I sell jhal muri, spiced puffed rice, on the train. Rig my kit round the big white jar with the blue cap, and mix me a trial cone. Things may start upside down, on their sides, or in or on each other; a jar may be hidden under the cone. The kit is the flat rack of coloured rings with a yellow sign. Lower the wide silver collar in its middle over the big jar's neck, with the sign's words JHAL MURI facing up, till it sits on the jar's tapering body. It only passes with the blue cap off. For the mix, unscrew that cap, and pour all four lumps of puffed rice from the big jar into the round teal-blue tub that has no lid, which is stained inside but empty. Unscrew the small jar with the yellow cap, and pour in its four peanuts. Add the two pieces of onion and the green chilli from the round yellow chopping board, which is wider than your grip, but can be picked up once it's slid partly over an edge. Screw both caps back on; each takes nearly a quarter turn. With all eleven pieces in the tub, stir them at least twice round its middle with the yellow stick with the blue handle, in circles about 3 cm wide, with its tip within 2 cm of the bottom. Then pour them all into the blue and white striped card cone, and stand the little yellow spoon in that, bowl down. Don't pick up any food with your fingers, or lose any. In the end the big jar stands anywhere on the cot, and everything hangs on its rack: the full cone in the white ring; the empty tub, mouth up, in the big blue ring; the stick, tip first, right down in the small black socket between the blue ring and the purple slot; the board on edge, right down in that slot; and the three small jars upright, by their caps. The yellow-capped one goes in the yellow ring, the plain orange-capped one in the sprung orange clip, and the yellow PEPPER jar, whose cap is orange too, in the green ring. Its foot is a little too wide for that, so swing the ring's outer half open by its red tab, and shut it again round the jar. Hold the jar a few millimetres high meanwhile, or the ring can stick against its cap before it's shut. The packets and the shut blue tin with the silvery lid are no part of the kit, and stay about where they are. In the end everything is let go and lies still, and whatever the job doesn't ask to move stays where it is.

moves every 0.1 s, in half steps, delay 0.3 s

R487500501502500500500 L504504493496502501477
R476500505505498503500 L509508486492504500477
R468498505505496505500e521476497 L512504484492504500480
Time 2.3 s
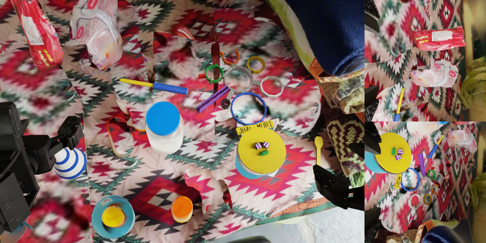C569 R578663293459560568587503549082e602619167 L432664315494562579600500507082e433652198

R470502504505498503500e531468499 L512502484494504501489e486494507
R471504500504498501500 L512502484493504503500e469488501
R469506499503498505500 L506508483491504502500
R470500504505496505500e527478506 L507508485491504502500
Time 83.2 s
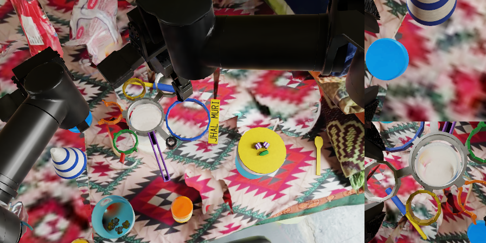C569 R497671335504600499437503578067e566586298 L431708331500600499439500579082e430621255

R500510500
R500510500
R498510500
R498510500
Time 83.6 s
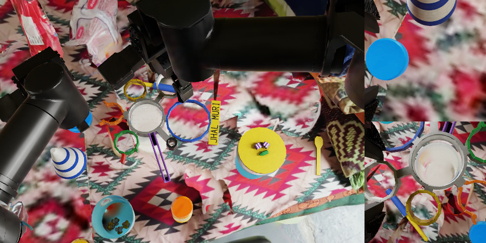C569 R497673336504600499438503579067e566586298 L431708331500600499439500579082e430621255

R498510500
R500510500
R498510500
R498510500
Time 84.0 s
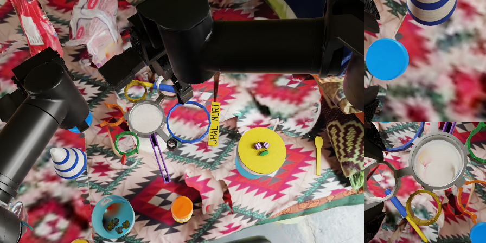C569 R497675336504600499438503579067e566587298 L431708331500600499439500579082e430621255

R498510500
R498510500e500518498
R498510500e500518498
R497512495
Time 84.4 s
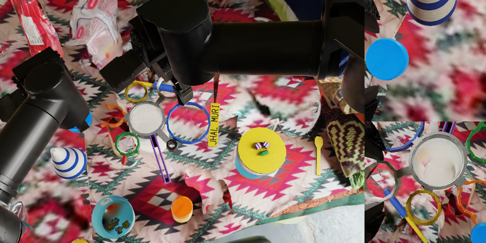C569 R497676336504600499438503579067e565588298 L431708331500600499439500579082e430621255

R498508500
R498508500
R498510500
R498512500
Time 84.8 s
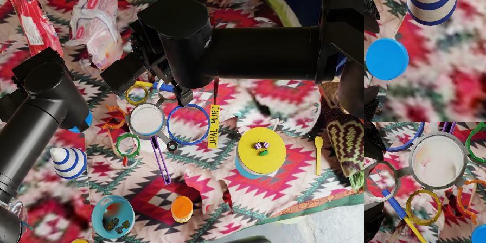C569 R497678335505600499438503579067e565591298 L431708331500600499439500579082e430621255

R498510500
R498510500
R498510500
R498510500
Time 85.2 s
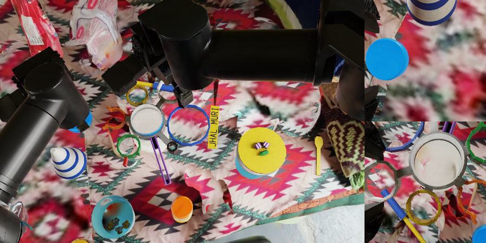C569 R497680336504600499438503579067e565592297 L431708331500600499439500579082e430621255

R498510500
R498510500
R500510500
R500510500
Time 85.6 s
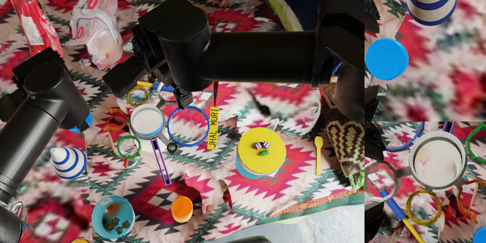C569 R497682336504600499438503579067e565592297 L431708331500600499439500579082e430621255

R498510498
R498512498
R498512498e498518498
R500512498e499518496
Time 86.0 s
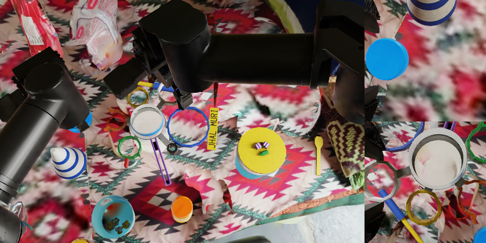C569 R497683336504600500438503579067e564594297 L431708331500600499439500579082e430621255

R498512498
R500512498
R500512498
R500512498
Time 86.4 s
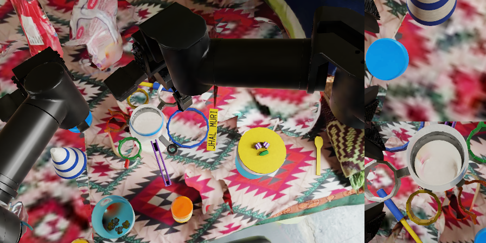C569 R497685336504600500438503579067e564596297 L431708331500600499439500579082e430621255

R500514498
R500500500
R500500500
hold
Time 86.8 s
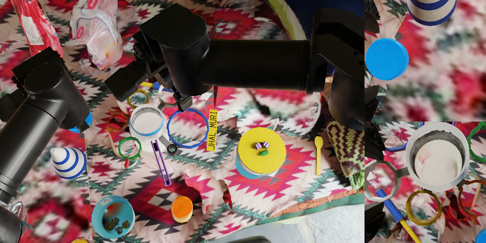C569 R497686336504600500438503579067e564596297 L431708331500600499439500579082e430621255

hold
R500500500500500500516
R500500500500500500516
R500500500500500500514
R500502500500500500508
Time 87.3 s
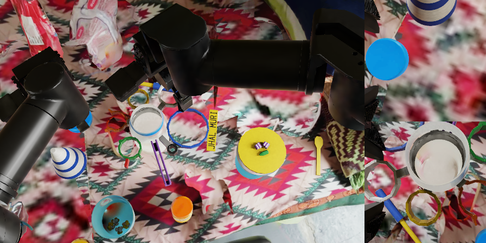C569 R497686336504600499438503579067e564596297 L431708331500600499439500579082e430621255

hold
hold
hold
hold
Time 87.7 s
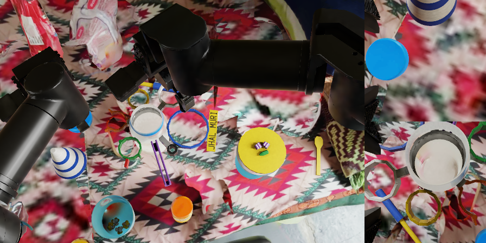C569 R497686336504600500438503579082e564596297 L431708331500600499439500579082e430621255

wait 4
R500488498 L498506500
R498476498 L498514500
R500466502 L500518498
R499464504 L500520498
R499464504 L500520500
R500470502 L500516498500500498500
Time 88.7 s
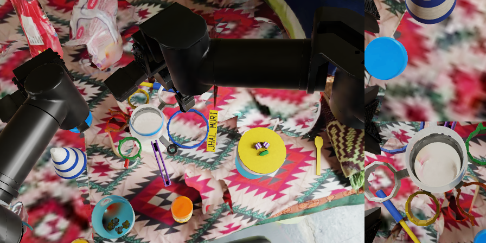C569 R497684335504600499438503578082e565595297 L431710331500600499439500579082e431622255

R505474495499504506500 L500516498
R509478486495508511500 L498520498
R512478482495510513500 L498522498
R506484483498506510500 L502516498
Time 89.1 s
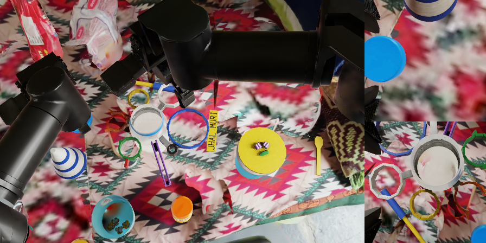C569 R497679335504600499438503579082e566593297 L431713331500600500439500579082e432622255

R508492481498506510500 L502508500
R512496476495508513500
R518498475493510513500
R514498474493510513500
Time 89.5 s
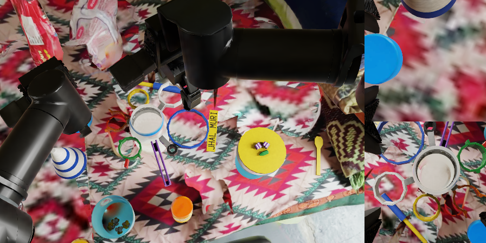C569 R499675332495600496443500582082e575593297 L431717331500600500439500579082e434623255

R512496474495510515500e548526486
R514496474495510515500e551528483
R514498472495510515500 Le503508495
R514498474495508515500 Le503508495
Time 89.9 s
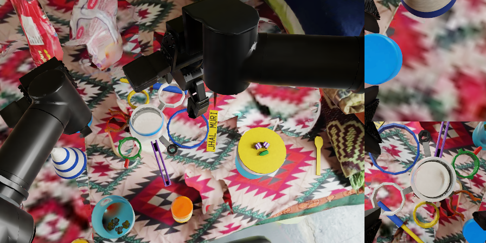C569 R502675327485599493449499586082e584596295 L431717331500600500439501579082e434623255

R516498475493508513500 L501502496
R514496474493510513500 L499502496
R514496474495510515500
R516496475495510515500 L495502497
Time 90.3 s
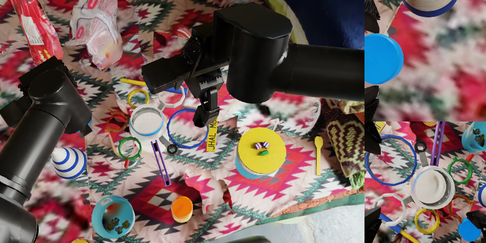C569 R505675322475596490455498589082e594600291 L431717331501600500439500579082e435624255

R516498475495510513500 L495502497
R514496474495510513500 L495502497
R516496475495510515500 L496500499
R515496477495508513500
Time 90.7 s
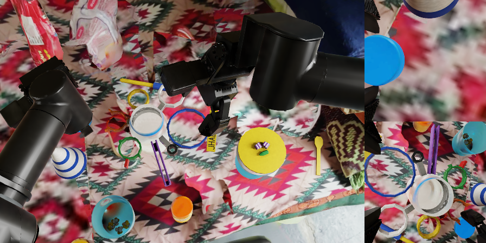C569 R508675317465593488461497592082e602602287 L431717331501600500439501579082e435624255

R509498486496504507500
R507498487496504507500
R509496486498506510500
R514498485496508509500
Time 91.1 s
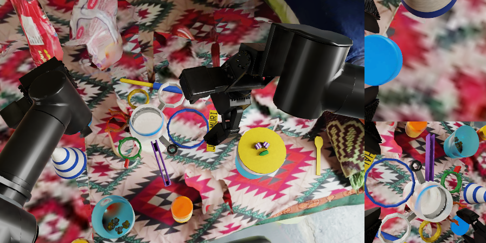C569 R511674312456589487467498594082e611604281 L431717331501600500439501579082e435624255

R510498484496506509500
R509498488498506508500
R509498488498506508500
R507496489499504506500
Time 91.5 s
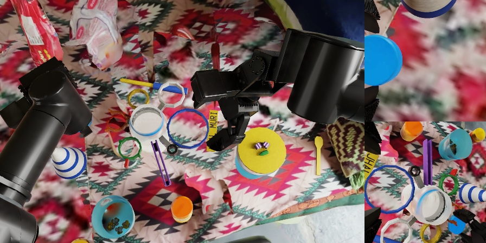C569 R513674309450585487472498596082e615605277 L431717331501600500439501579082e435624255

R508498492497502503500
R506498491497502505500
R508498494499504506500e515506481
R508498494499504504500
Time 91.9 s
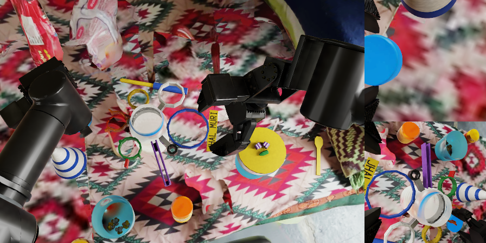C569 R514674307446583487475499597082e619605274 L431717331501600500439501579082e435624255

R506498491499504504500
R506498493499504506500
R506498491499502506500
R508498492499502504500
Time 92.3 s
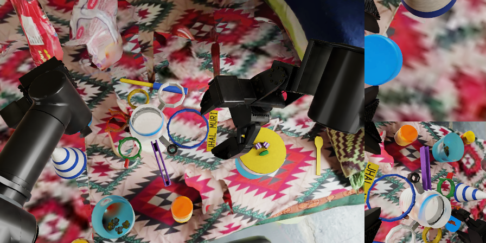C569 R515674306442581487478499597082e622606271 L431717331501600500439501579082e435624255

R506498491497504503500
R506498493497504503500
R506498493499504506500
R505498495
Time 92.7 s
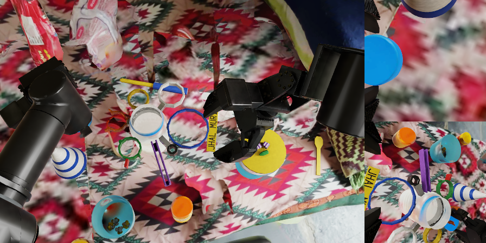C569 R516673304439578487480500598082e624605268 L431717331501600500439501579082e435624255

R505500495
hold
hold
hold
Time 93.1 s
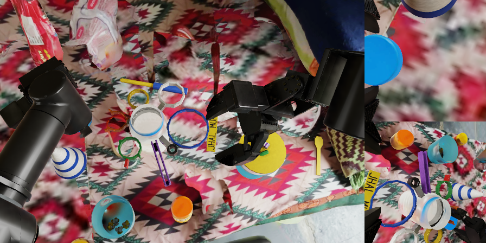C569 R517673303437577488481500598082e626604267 L431717331501600500439501579082e435624255

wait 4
L500500500500500500460
L500500500500500500460
L500500500500500500460
L500502498500500500460
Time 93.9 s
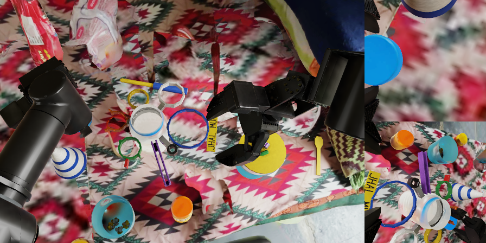C569 R517673302437577488481500598082e626604266 L431717331501600500439501579079e435624255

L500502498500500500460
L498502498500500500460
hold
L497502497
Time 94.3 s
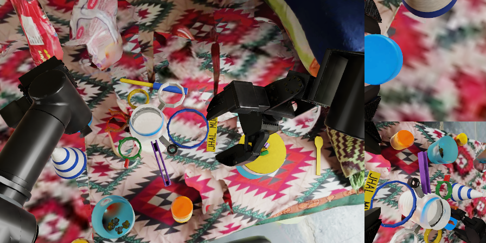C569 R517673302437577488481500598082e626604266 L431716331501600500439500579077e435624255

L497504497
L497504497
L498502498
hold
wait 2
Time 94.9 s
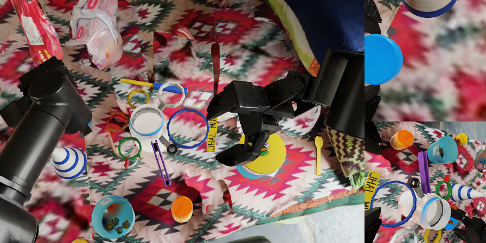C569 R517673302437577488481500598082e626604266 L431717331500600500439500579077e435624255

hold
R500500500500500500460 L498490498
R500500500500500500460 L501478496
R500500500500500500460 L498472498
R500500500500500500460 L498472500
R500500500500500500475 L498470502502502500490
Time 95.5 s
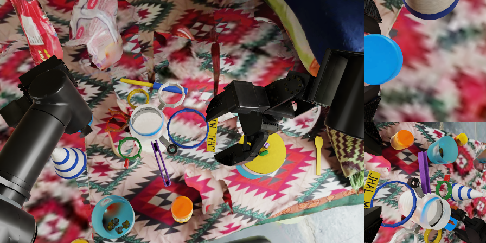C569 R517673302437577488481500598064e626604266 L432714331501600500439501579077e433624254

R500500500500500500485 L497466503
R500500500500500500493 L498476502
L500478502500502502490
L502474498
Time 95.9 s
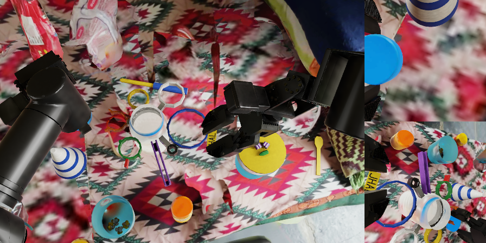C569 R517673302437577488481500598026e626604266 L432710330501600500439501579077e430623253

L504468501502502502490
L504468501502504500490
L504470501e479478503
L500468500e478476505
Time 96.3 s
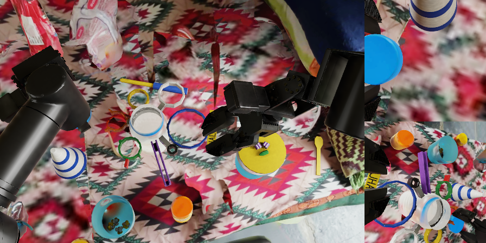C569 R517673302437577488481500598022e626604266 L433705330501600499440501580077e428622253

L502468500500502502490
R496506501 L506472499500504502490
R490510500 L506472499
R488514499 L506470499502504500490
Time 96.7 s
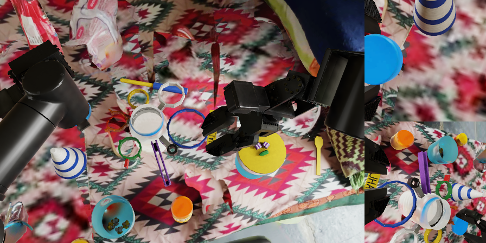C569 R517673302437577488481500598022e626604266 L435699330501600500441501581077e425619253

R488516497500502502500 L506470499
R490516500 L506470499500504500490
R489516495 L506470499e484474507
R488514497 L504468499502504502490e484472507
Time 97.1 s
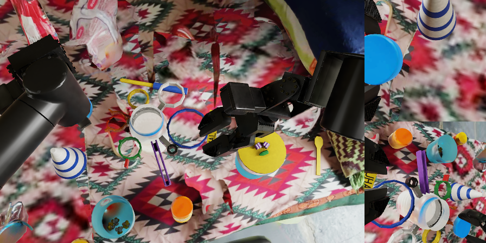C569 R515675303437576489482500598022e625606267 L437694329501600500444501583077e423617253

R492512498 L502476500
R494512501 L504478499
R494512501 L507476497500502500490
R494512499 L508470500500504500490
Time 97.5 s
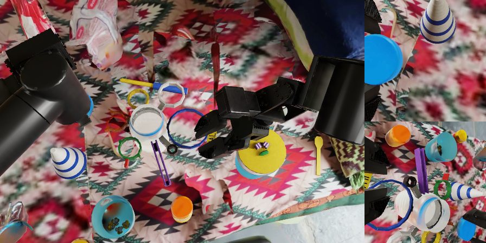C569 R513677302436576489482500598022e624608267 L439688329500600500446500584077e420613254

R494512499 L506470499502504500490
R494512499 L506470499
R494512499 L507470497500504500490
R494512499 L506470499e490470508
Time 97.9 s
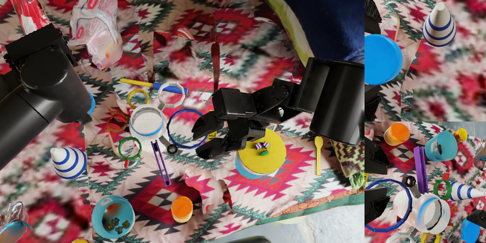C569 R512679302436576489482500598022e623609268 L441684328501600500448501585077e419611255

R494510499 L502476500e492474506
R494510499 L506476499502504502490
R494510499 L513478497500506502490
R495512497 L515476495500506500490
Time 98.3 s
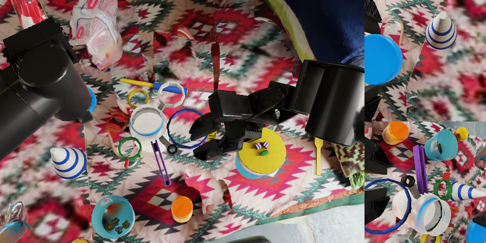C569 R510680302436576489482500598022e622610268 L443679327501600500449501586077e418607255

R494512499 L515476497502506500490
R494512499 L517476498502506500490
R494512499 L515476497502506502490
R496510499 L511480498
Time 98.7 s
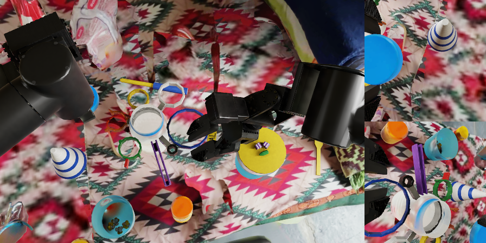C569 R509682302436576489482500598022e620611269 L447674326501600500453501588077e417604256

R498508500 L515488497500506500490
R500504500 L524490495500508500490
L528490492500510500490e503484507
L530490493500510500490
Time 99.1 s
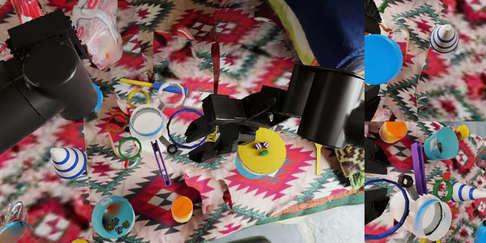C569 R508683302436576489482500598022e620612269 L449671325500600500456500590077e417602257

L528490494500508500490
L528492494500508500490
L524492493500508500490
L524494493500508500490
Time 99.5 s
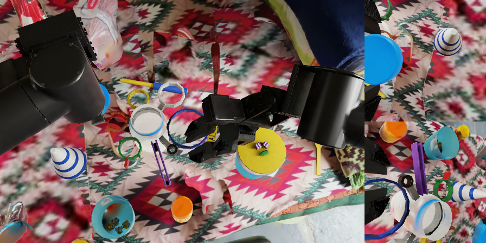C569 R508683302436576489482500598022e619612269 L455669324500600500462500592077e418600258

L526498494502508500490
L530500493502508500490
L530500493500510500490
L530500493500510500490
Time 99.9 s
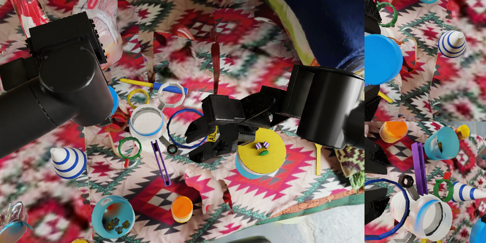C569 R508683301436576489482500598022e619612269 L460668322501600500467500594077e419600259

L528498492500510500490
L528498492500510500490
L521498497500506500490
L521500497500506500490
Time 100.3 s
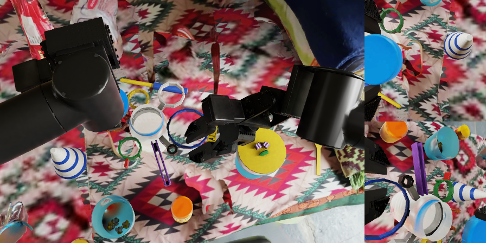C569 R508684301436576489482500598022e619612269 L466669320501600500473500596077e421600260

L526500494502508500490
L528500492502510500490
L528500494500510500490
L524502495500508502490
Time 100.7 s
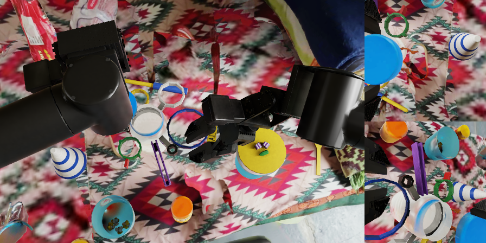C569 R508684302436576489482500598022e619612269 L470669319501600500477500597077e423600261

L522500495500506502490
L519500496500506500490
L517498498
L515500497500506500490
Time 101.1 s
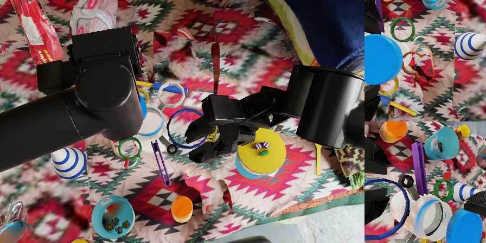C569 R508684302436576489482500598022e619612269 L475669317500600499483501598077e425600262

L513502497
L511504496
L511504496502504500490
L511506496
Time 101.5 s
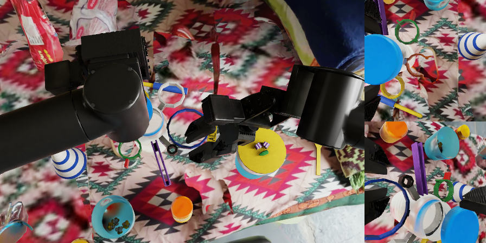C569 R508684302436576489482500598022e619612269 L478669317500600499486501599077e426600263

L511508496500504500490
L511508498
L509506498
L509506498500504500490
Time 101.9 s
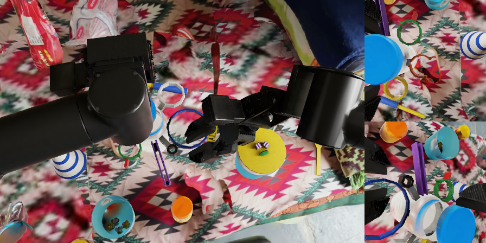C569 R508684302436576489482500598022e619612269 L480670316500600500488500599077e427601263

L509506498
L509506496
L511506496500504500490
L511508496
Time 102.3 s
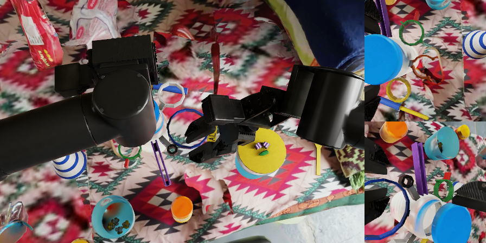C569 R508684302436576489482500598022e619612269 L481671316501600500489500599077e427601263

L509506498
L505504497
hold
hold
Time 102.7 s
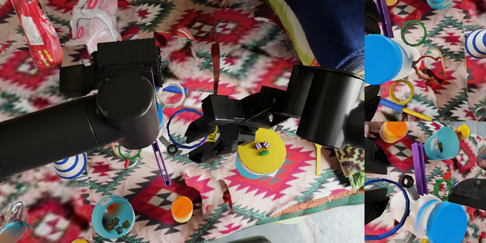C569 R508684302436576489482500598022e619612269 L483672315501600500491500600077e428602263

hold
R500500500500500502478
R500500500500500502478
R500500500500500500485
R502500500500502500495
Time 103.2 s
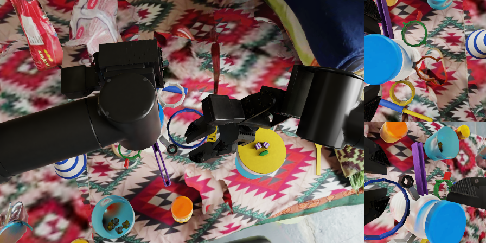C569 R508684302436576489482500598019e619612269 L484672315501600500491500600077e429602263

R502500500500502500494
R502500500500500500494
hold
hold
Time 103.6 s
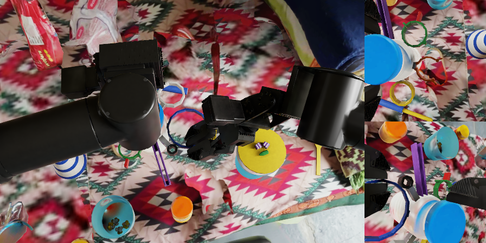C569 R507684301435576489483500598007e619613269 L484672315501600500491500600077e429602263

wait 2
L500506502500502500490
L499512506
L497512503
L500510502
L500512502
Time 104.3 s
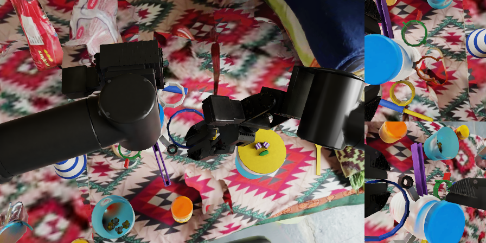C569 R508684301436576489482500598007e620613269 L484673316500600500492500600077e429603263

L500512502
L500512500
L500512500
L500510502
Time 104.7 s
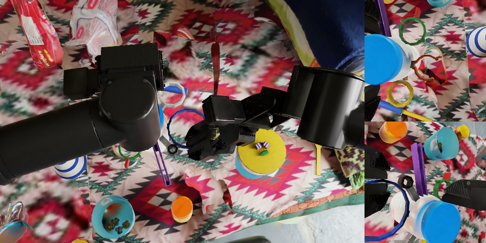C569 R508684301436576488482500598007e620612269 L483676316500600500492500600077e429604263

L500512502
L500514502
L500512500
L500500500
